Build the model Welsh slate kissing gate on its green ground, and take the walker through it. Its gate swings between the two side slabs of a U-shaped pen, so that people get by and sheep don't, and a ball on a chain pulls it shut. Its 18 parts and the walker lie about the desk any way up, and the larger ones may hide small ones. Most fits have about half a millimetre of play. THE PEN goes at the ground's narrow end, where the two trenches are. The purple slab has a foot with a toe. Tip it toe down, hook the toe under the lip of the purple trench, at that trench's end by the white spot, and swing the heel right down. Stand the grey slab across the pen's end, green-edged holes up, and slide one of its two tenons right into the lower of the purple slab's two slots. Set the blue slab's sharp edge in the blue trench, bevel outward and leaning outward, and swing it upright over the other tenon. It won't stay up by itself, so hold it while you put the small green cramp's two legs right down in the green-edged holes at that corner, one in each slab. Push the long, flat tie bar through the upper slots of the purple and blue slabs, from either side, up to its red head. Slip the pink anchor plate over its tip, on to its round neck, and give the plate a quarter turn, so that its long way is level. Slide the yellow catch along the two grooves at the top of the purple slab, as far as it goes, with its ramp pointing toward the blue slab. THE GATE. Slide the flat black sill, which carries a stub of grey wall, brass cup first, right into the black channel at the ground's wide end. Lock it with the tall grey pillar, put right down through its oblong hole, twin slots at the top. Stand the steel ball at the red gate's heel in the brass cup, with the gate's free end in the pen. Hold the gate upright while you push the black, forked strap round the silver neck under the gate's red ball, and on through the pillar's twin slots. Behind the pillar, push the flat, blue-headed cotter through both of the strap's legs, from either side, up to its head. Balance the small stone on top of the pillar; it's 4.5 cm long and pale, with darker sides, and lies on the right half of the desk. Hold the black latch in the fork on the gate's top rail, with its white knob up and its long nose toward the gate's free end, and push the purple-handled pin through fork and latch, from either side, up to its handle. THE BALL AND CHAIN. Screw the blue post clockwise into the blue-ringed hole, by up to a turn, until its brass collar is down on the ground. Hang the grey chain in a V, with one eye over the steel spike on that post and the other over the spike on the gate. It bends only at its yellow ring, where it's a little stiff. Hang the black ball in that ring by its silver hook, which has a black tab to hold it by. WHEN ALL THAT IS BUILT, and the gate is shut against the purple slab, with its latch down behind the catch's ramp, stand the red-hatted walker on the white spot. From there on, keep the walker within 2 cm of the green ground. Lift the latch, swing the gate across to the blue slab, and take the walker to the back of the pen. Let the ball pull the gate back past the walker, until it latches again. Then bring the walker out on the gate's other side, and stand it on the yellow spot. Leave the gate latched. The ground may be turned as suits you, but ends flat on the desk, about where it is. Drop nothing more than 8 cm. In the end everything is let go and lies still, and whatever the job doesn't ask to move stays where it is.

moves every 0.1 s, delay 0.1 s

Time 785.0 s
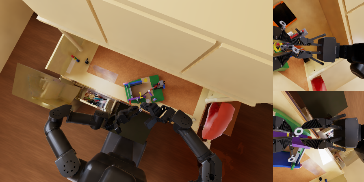C583 R511747253441576526460444572009e588673168 L506743247588490547545553428021e377709230

L494502496
L495502496
L496501496
L496501496
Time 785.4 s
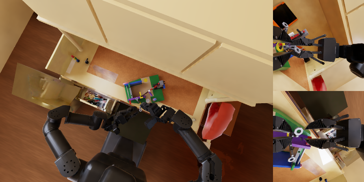C583 R511747253441576526460444572009e588673168 L504743246588490547545553428021e376709229

L496501496
L496502497
L498502497
L498501498
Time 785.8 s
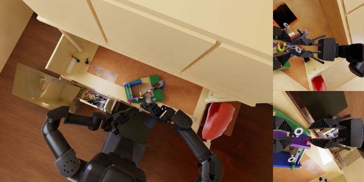C583 R511747253441576526460444572009e588673168 L502743245588490547545553428021e374709228

L497501497
L497501497
L497502497
L497501497
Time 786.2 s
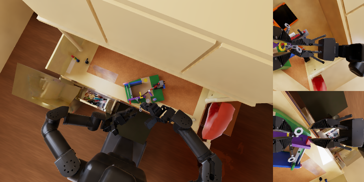C583 R511747253441576526460444572009e588673168 L501743245588490547545553428021e374708227

L497501497
L497501497
L497502497
L497502497
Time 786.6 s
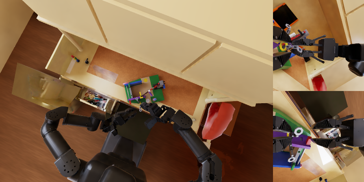C583 R511747253441576526460444572009e588673168 L500743244588490547545553428021e373708227

L498501498
L499501498
hold
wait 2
R503495502499501501492 L500498500501501501540
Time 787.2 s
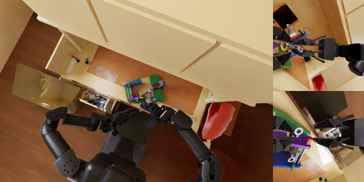C583 R511747253441576526460444572009e588673168 L499744244588490547545553428021e372708226

R507491504498501501492 L501496502503501502540
R508488507498501501492 L502494505504501503539
R507488507498501501492 L502493504503502503520
R508490508498501501492 L502493505503502503509
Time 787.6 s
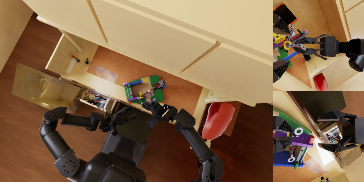C583 R514744254440576525462446575009e588673168 L500743244589492545542556429064e371707226

R509492509499501501492 L502494506504501503500
R510493509499501501492 L502495506504501503500
R509495508498501501492 L502495506504502503500
R509495509498501501492 L502495506504502503500
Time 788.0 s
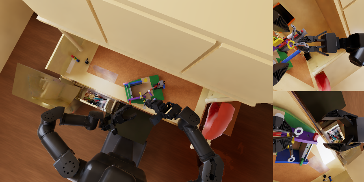C583 R519741258440576524463447576009e588672169 L501741246590494543537561430069e370704226

R509495508498501501492 L502495507504502503500
R510494508498501501492 L502495506504502503500
R506496506 L501496505503501502500
R506498507499500501492 L502496506503500502500
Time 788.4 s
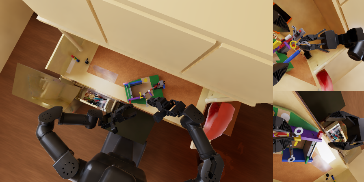C583 R523739261439576523465449579009e587673170 L501740248592496540532566432069e369702226

R507499507498500501492 L503496507504501503500
R510499509498501501492 L504494509504502503500
R510498509 L503495510504502503500
R510499509498501501492 L503495510504501503500
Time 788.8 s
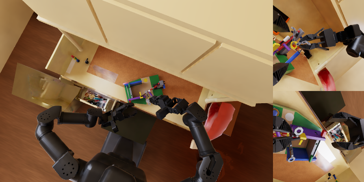C583 R527739264439576521466450580009e585675173 L502738250593498537528570435069e369701226

R510499509e496511507 L503495510504501503500
R510499509498501501492e496511507 L503495510504502503500
R507498508 L502496509504501502500
R506501507499501502492 L503495510504501502500
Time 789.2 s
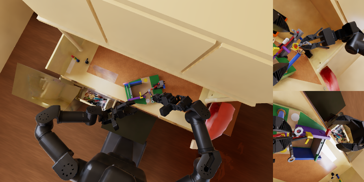C583 R532739267438576520468452582009e584678175 L504737253594500535523575438069e369699227

R507505507498501502492 L504496512504502504500
R509508508 L505494515505502504500
R508507508498501501492 L505494515505502504500e501500501
R508507508497501501492 L506495514505502504500e502501501
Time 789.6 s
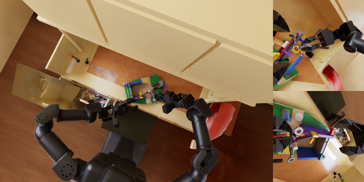C583 R536741270437576519470454583009e581682178 L505736258595503532517579441069e370698228

R507506508498501501492 L504496514505501503500
R504506506 L505497513505502504500
R502506502499500501492 L506496514504502504500
R499506501 L506494515505502503500
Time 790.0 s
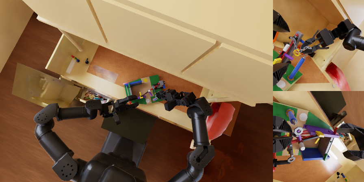C583 R539744272437576518471456585009e578685182 L507735263595507530511584446069e371697229

R499506502 L506495515505502503500
R499506501 L506496515505502504500
R499506501499500501492 L506495514505502504500
R498504501 L504495510503501502500
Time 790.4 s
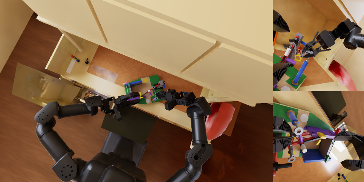C583 R539747272437575517471457585009e577688183 L509734268596511527504587451069e373696231

R498501501 L504496510503501502500
R498499501 L505498512504502503500
R497498501 L506497515505502504500
R497499500 L505497515505502504500
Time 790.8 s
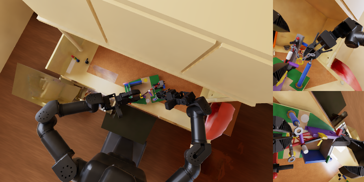C583 R540748272436575517472457586009e576689184 L511734273596514526499590455069e375695233

R497499500 L506496515505503503500e507503504
R498499500 L506497515504502504500e507503504
R498499500 L505499515504502504500
L505499514505502504500
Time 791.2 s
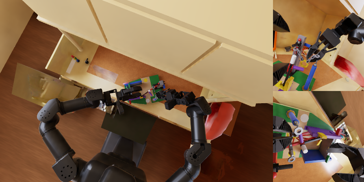C583 R539747272436575517472457586009e576689184 L513733278596518523492592461069e378696235

L505498516505502504500
L506498514505503504500
L506498515505502504500
L504498511504501503500
